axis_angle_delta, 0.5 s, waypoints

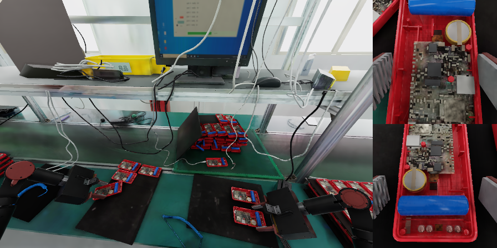R 322 -287 30, 13 63 -76, 98 -20 0, 70. L 434 398 33, 21 -57 -80, -94 -34 0, 60. Base. Camera 101 1 629, 84 0 -55, 0 -100 0

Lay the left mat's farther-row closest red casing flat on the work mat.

right position: -1.6 -4.3 7.9; rotation: 0.94 0.19 0.28 0.1
left position: -0.5 -7.1 4.7; rotation: 0.09 0.03 -1.00 4.3; gripper: 4.8
base: 0.0 0.0 0.1
